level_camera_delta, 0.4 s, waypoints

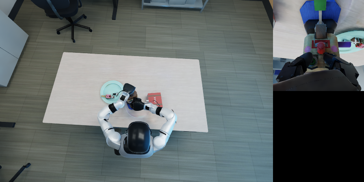R -3 988 243, -26 70 66, -93 0 -37, 20, tips -9 68 130, -9 94 128, -47 41 57. L -37 935 295, -3 100 -1, 62 3 79, 39, tips 5 59 124, 4 107 130, 45 46 56. Camera 1132, 1 95 32, 100 -1 0

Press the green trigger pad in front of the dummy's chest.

R511526460503497501509t500500500i500501500 L469457477502500498510t500499500i500502500m500500500
